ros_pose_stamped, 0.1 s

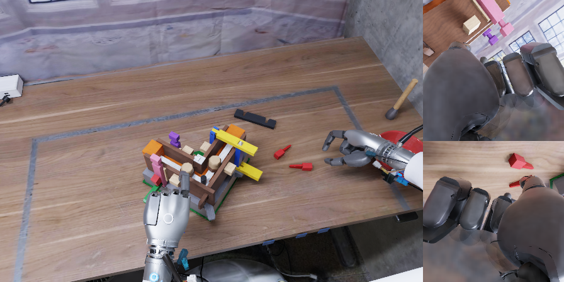R 465 -337 84, 19 55 -81, -95 32 0, 25, tips -31 -140 247, -30 -176 249, -8 -135 151, 11 -139 143, 32 -146 135. L 404 79 179, 80 -17 -58, 57 -8 81, 25, tips -21 150 239, -20 182 240, 0 141 147, 18 144 139, 35 150 128. Camera 48 86 883, 55 -12 -83, -21 -98 0
right_pose: {position: {x: 0.4648, y: -0.3368, z: 0.0836}, orientation: {x: -0.554, y: 0.774, z: 0.177, w: 0.248}}
right_gripper: {position: 0.0253}
right_thumb: {thumb_x: -0.0309, thumb_y: -0.1402, thumb_z: 0.2468}
right_index: {index_x: -0.0299, index_y: -0.1757, index_z: 0.2493}
right_middle: {middle_x: -0.0082, middle_y: -0.1348, middle_z: 0.1514}
right_ring: {ring_x: 0.0110, ring_y: -0.1385, ring_z: 0.1429}
right_little: {little_x: 0.0323, little_y: -0.1460, little_z: 0.1352}
left_pose: {position: {x: 0.4039, y: 0.0793, z: 0.1795}, orientation: {x: 0.681, y: 0.571, z: 0.280, w: 0.363}}
left_gripper: {position: 0.0252}
left_thumb: {thumb_x: -0.0212, thumb_y: 0.1500, thumb_z: 0.2393}
left_index: {index_x: -0.0204, index_y: 0.1824, index_z: 0.2396}
left_middle: {middle_x: 0.0002, middle_y: 0.1412, middle_z: 0.1465}
left_ring: {ring_x: 0.0179, ring_y: 0.1445, ring_z: 0.1386}
left_little: {little_x: 0.0354, little_y: 0.1500, little_z: 0.1283}

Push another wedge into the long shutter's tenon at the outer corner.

right_pose: {position: {x: 0.4669, y: -0.3343, z: 0.0723}, orientation: {x: -0.554, y: 0.775, z: 0.176, w: 0.249}}
right_gripper: {position: 0.0245}
right_thumb: {thumb_x: -0.0309, thumb_y: -0.1401, thumb_z: 0.2469}
right_index: {index_x: -0.0300, index_y: -0.1761, index_z: 0.2494}
right_middle: {middle_x: -0.0083, middle_y: -0.1349, middle_z: 0.1513}
left_pose: {position: {x: 0.4035, y: 0.0802, z: 0.1779}, orientation: {x: 0.682, y: 0.570, z: 0.281, w: 0.361}}
left_gripper: {position: 0.0242}
left_index: {index_x: -0.0204, index_y: 0.1825, index_z: 0.2397}
left_ring: {ring_x: 0.0179, ring_y: 0.1445, ring_z: 0.1385}
